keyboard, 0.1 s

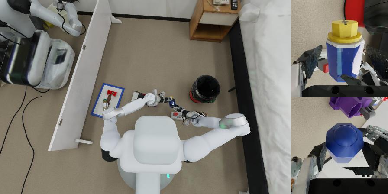R 273 1288 362, -58 50 64, -75 -63 -19, 58. L 261 1285 400, 76 64 14, 64 -77 4, 80. Camera 1491, 0 95 32, 100 0 0

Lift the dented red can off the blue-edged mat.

R> x40 L> a15 r10 s1
